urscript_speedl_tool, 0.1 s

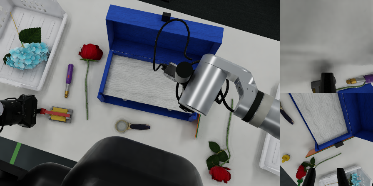R 168 794 154, 9 99 11, 55 -14 82, 38. L -400 1048 135, 39 91 15, 8 -20 98, 0. Camera 1071, 0 98 19, 100 0 0

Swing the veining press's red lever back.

speedl(in_tool([0.000, 0.000, 0.000, 0.00, 0.00, 0.00]), a=5) # right
rq_move(150) # right
speedl(in_tool([-0.014, 0.010, -0.022, 0.00, 0.00, 0.00]), a=5) # left
rq_move(255) # left
